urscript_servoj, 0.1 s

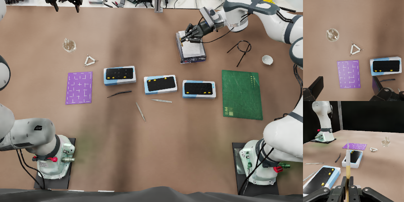R joints -19 59 46 -84 36 114 -118, 588 -128 182, -37 87 -32, 93 38 -2, 7. L joints 9 4 -22 -94 5 95 -15, 561 425 401, -5 6 -100, 2 -100 -6, 88. Camera -150 25 1118, 36 1 -93, 3 -100 0
servoj([-0.3229, 1.0240, 0.8060, -1.4683, 0.6251, 1.9820, -2.0615]) # right
rq_move(234) # right
servoj([0.1485, 0.0764, -0.3836, -1.6485, 0.0850, 1.6665, -0.2640]) # left
rq_move(0) # left

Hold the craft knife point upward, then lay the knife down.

servoj([-0.3777, 1.1247, 0.8900, -1.4355, 0.7306, 1.9292, -2.1226]) # right
rq_move(255) # right
